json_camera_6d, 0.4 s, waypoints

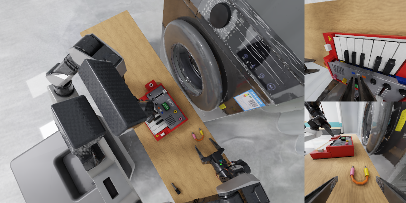R 260 216 753, -38 -63 68, 89 -44 10, 74. L 13 52 742, 58 15 80, -53 -67 52, 0. Camera 1167, 0 -23 -97
{"right": {"position": [0.260, 0.216, 0.753], "rotation": [-0.237, -0.641, -0.730, 0.893, -0.439, 0.096], "gripper": 0.074}, "left": {"position": [0.013, 0.052, 0.742], "rotation": [-0.614, 0.726, 0.311, -0.531, -0.671, 0.518], "gripper": 0.000}}

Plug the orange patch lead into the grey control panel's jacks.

{"right": {"position": [0.271, 0.215, 0.760], "rotation": [-0.229, -0.633, -0.740, 0.898, -0.431, 0.091], "gripper": 0.074}, "left": {"position": [0.014, 0.052, 0.742], "rotation": [-0.613, 0.726, 0.311, -0.531, -0.670, 0.518], "gripper": 0.000}}
